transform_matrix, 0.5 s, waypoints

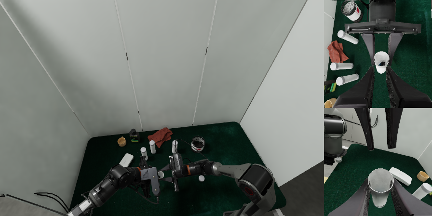R 201 45 209, 1 97 -25, 96 6 28, 31. L 184 72 270, 32 -50 -81, -94 -9 -32, 19. Camera -80 37 975, 70 -4 -71, -8 -100 -3
right matrix: -0.281 0.960 0.012 0.201 0.240 0.058 0.969 0.045 0.929 0.275 -0.247 0.209; gripper: 0.031
left matrix: -0.086 -0.944 0.318 0.184 -0.861 -0.090 -0.500 0.072 0.501 -0.317 -0.805 0.270; gripper: 0.019

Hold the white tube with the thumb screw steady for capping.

right matrix: -0.098 0.985 0.140 0.199 0.383 -0.092 0.919 -0.035 0.919 0.144 -0.368 0.170; gripper: 0.000
left matrix: -0.163 -0.880 0.446 0.195 -0.844 -0.109 -0.524 0.046 0.510 -0.462 -0.725 0.223; gripper: 0.020
